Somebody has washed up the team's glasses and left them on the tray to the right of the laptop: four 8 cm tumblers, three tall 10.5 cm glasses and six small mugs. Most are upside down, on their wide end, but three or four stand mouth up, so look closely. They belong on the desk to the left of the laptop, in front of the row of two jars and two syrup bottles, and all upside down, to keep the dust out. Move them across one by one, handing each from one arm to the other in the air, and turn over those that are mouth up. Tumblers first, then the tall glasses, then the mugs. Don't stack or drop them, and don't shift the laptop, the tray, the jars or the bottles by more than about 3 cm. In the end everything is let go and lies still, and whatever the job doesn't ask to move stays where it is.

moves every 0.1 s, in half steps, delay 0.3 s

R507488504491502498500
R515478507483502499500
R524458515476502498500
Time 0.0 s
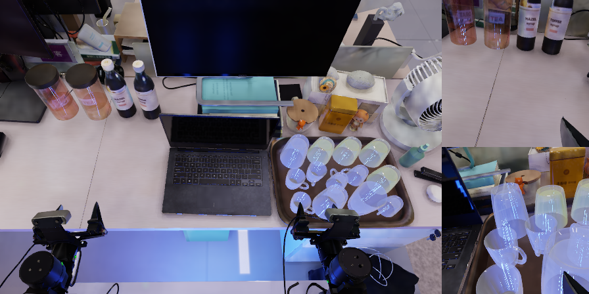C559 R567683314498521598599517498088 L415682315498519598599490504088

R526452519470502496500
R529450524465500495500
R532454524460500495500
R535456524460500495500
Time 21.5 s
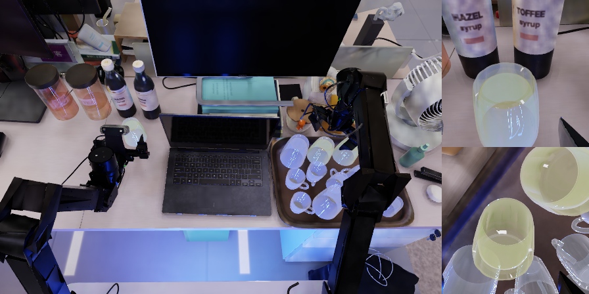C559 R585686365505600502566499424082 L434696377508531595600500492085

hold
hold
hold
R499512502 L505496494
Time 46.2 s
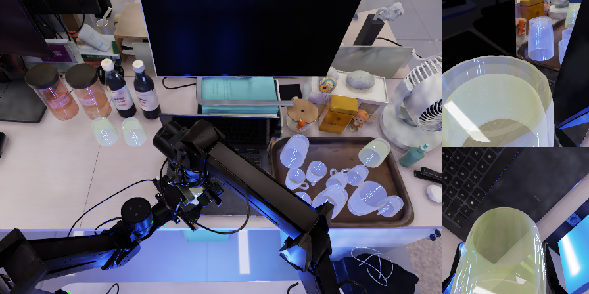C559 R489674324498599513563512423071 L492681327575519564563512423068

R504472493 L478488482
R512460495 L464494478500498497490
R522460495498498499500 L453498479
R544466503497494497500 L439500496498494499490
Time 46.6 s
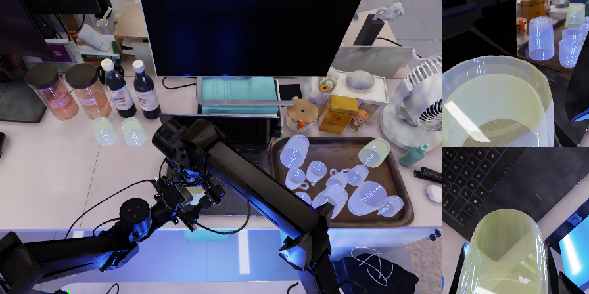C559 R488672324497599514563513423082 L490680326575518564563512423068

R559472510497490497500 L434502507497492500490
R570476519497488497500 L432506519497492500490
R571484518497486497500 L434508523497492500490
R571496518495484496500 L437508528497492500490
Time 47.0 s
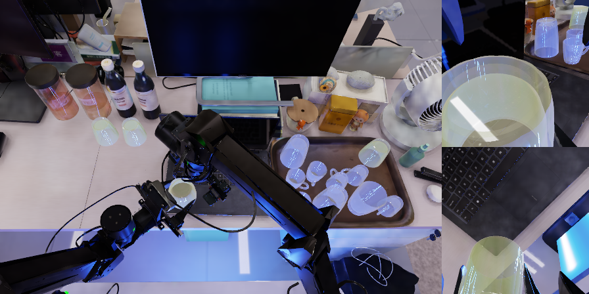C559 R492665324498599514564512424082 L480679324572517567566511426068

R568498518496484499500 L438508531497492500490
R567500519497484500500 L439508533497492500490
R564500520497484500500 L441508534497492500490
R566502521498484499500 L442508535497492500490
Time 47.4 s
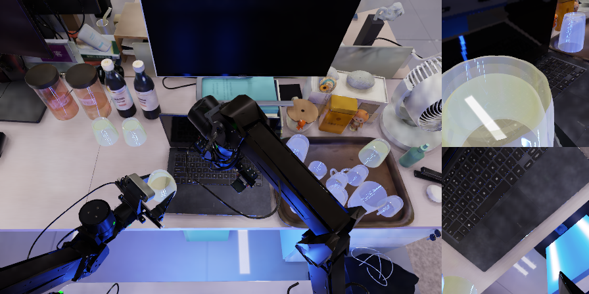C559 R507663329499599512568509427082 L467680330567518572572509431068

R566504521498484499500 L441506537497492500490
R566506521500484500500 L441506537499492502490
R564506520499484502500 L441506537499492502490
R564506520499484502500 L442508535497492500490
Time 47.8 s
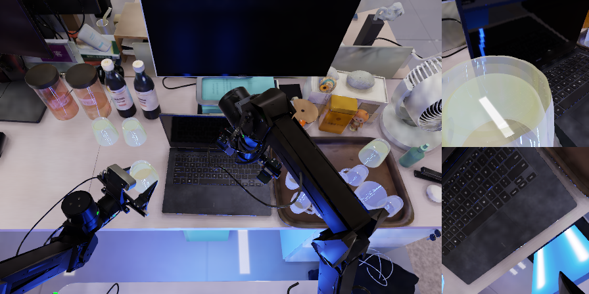C559 R520663333500600510574507433082 L454681337561519577578507437068

R566506518498484499500 L441506537497492500490
R566508518498484499500 L441508537497494500490
R566508518500484500500 L441508537497494500490
R566508521500484500500 L442508535497492500490
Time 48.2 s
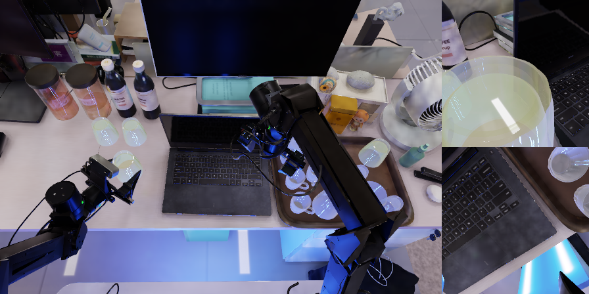C559 R534665337500600509578505438082 L442682344554520581582505444068

R566508521500484500500 L442508535497492500490
R564510520499484502500 L439510535497492500490
R564514520499484502500 L439510535497492500490
R563516521499484502500 L441510537498494499490
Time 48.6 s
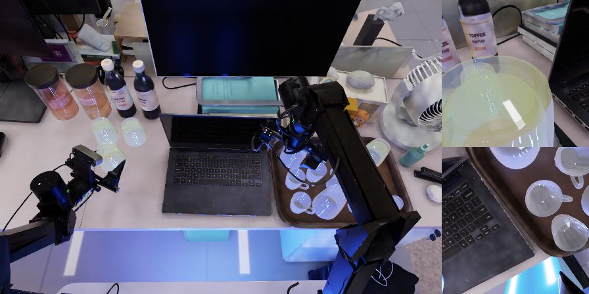C559 R548666341501600508582504443082 L430683352548521585586504450068

R563516521500484500500 L441510537498494499490
R563514521500484500500 L441510537498492499490
R563514524500484500500 L441510537497492500490
R563514524502486501500 L442512538497492500490
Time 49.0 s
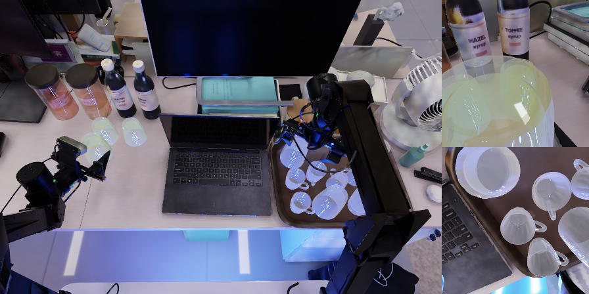C559 R561669345501600508586503449082 L417684360542522588590502456068

R565514522502486501500 L442514538497494497490
R565512522502484501500 L446516541497494497490
R565514522502484501500 L446518543497492497490
R565516522502484501500 L453522547497492497490
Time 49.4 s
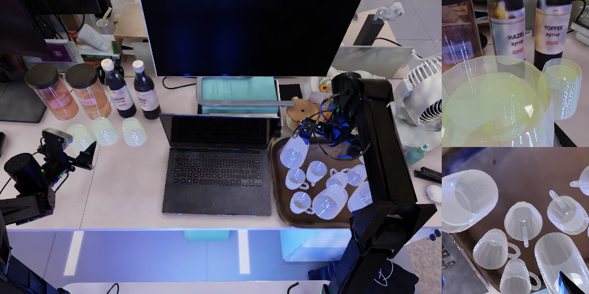C559 R575672348502600507589502455082 L405686368536523591593502463068

R565516522503484500500 L455524551497490497490
R565516522503486500500 L462532555498490496490
R563516521503486500500 L468538557498490496490
R563516521503484500500 L480546546500492497490
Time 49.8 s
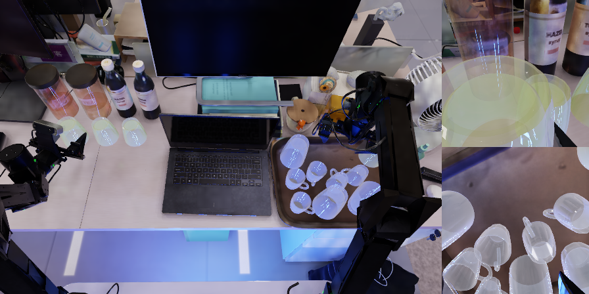C559 R588674352502600508592501462082 L395689377531523592595500468068

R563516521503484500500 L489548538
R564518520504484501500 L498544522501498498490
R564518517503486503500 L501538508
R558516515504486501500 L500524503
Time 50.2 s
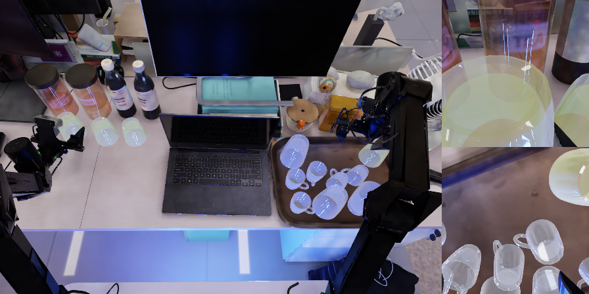C559 R602678356504599509595500468082 L389698387525524594597498475068

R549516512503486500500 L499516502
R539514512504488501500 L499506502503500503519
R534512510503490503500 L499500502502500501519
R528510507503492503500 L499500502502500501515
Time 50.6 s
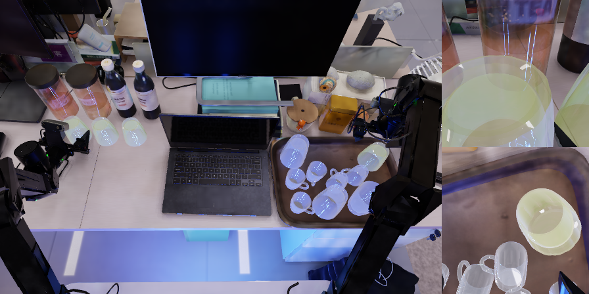C559 R615681359504599511597499475082 L390705388525525594597497475068

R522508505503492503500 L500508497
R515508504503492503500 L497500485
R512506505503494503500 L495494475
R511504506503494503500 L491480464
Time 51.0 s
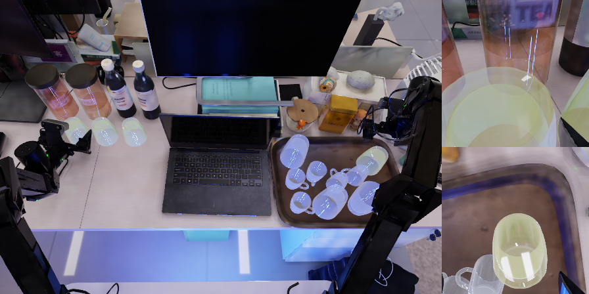C559 R622683361505599513598498479082 L390704389525522594597499475085

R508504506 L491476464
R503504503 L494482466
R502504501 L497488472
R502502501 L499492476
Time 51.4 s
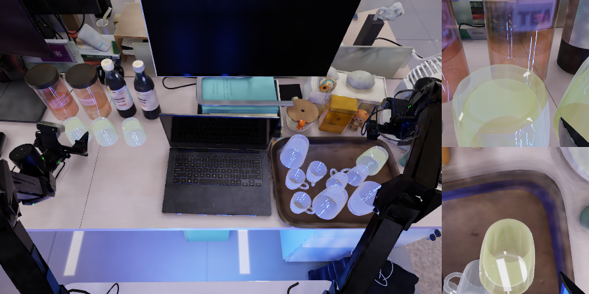C559 R626684362505599514598497482082 L388701385524523594597498476085

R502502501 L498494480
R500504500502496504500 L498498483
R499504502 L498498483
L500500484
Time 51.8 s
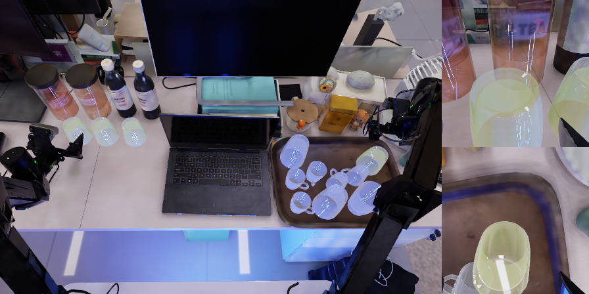C559 R627685362505599515598497482082 L387698380524522594597498476085

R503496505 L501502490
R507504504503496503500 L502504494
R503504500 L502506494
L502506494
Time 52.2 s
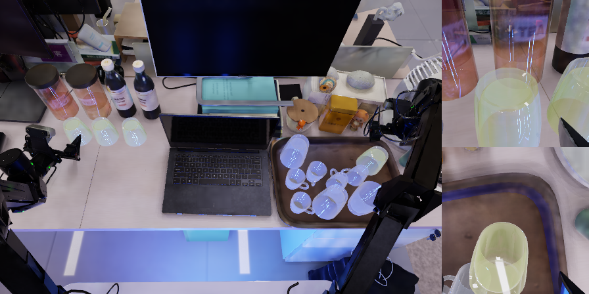C559 R628685362505599515599498483082 L387696378524522594597498476085

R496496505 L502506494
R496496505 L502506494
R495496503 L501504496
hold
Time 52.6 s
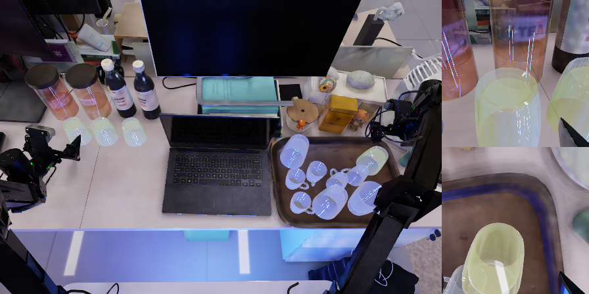C559 R629686362505599514599498483082 L387696378524523594597498476085

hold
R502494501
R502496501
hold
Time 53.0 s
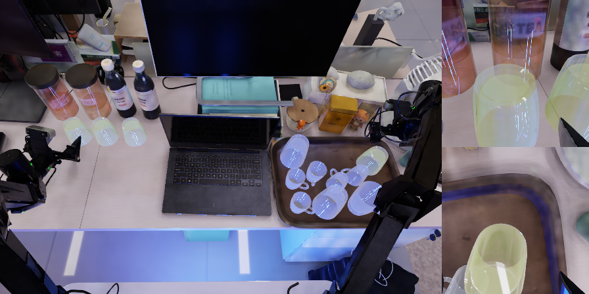C559 R628687362503599515599499484082 L387697378525523594597498475085

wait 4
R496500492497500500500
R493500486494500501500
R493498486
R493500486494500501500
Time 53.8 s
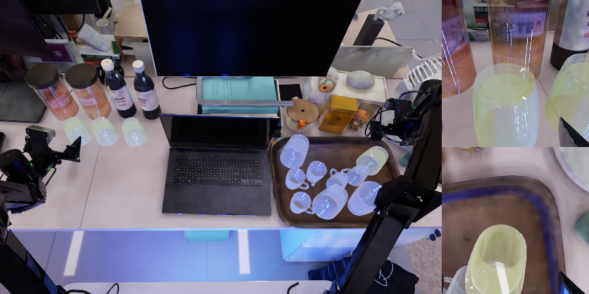C559 R628686362503599516599499485082 L387697378525523594597498475085

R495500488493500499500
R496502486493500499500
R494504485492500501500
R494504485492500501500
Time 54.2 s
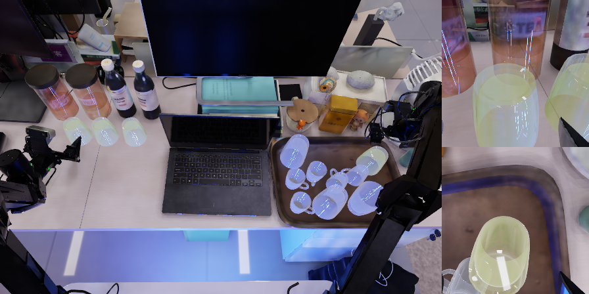C559 R627686360502599514599500484082 L387697378525523594597498475085

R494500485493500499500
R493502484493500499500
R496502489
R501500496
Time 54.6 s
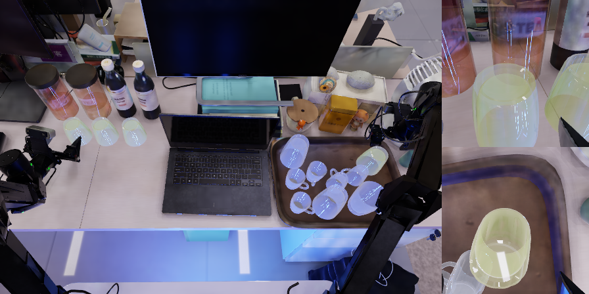C559 R627686358502599510599500484082 L387697378525523594597498475085

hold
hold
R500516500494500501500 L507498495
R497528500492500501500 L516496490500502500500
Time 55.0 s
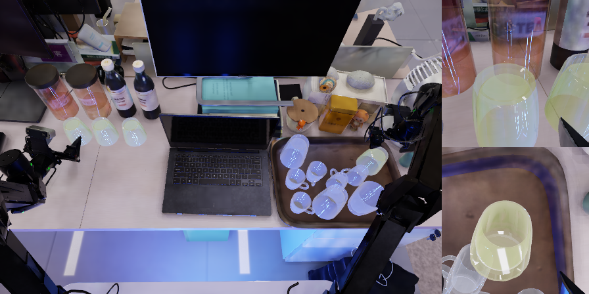C559 R626685356501600509599500484082 L387697378525523594597498475085

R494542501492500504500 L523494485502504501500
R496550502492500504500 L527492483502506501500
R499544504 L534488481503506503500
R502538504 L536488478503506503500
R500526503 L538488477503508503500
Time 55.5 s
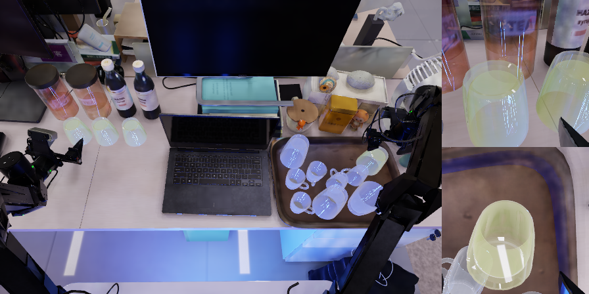C559 R626690356501600505599500485082 L390696375526524593596497474085

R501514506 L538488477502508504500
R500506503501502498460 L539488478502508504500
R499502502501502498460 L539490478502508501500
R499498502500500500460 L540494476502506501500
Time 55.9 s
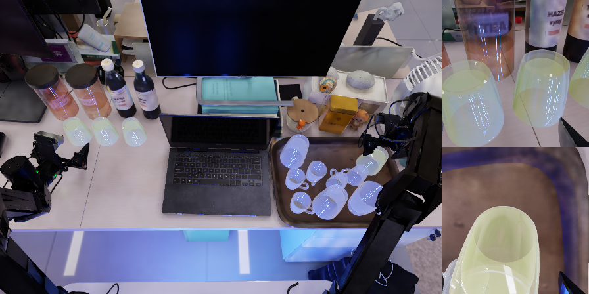C559 R626696356500600504599501485082 L396694370530524592595498469085

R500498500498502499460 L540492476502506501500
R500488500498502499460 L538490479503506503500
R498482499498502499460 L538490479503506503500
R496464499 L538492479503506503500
